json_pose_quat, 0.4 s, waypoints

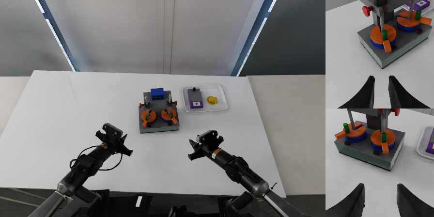R 240 -128 191, 68 48 -55, 55 -83 -5, 38. L 244 184 199, 76 -32 -57, -46 -88 -11, 20. Camera -107 9 960, 55 1 -84, 4 -100 1
{"right": {"position": [0.240, -0.128, 0.191], "rotation": [0.155, -0.848, -0.242, -0.446], "gripper": 0.038}, "left": {"position": [0.244, 0.184, 0.199], "rotation": [0.063, 0.854, -0.234, 0.461], "gripper": 0.020}}

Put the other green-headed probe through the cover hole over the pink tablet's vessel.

{"right": {"position": [0.224, -0.138, 0.194], "rotation": [0.137, -0.846, -0.266, -0.441]}, "left": {"rotation": [0.062, 0.854, -0.231, 0.463]}}
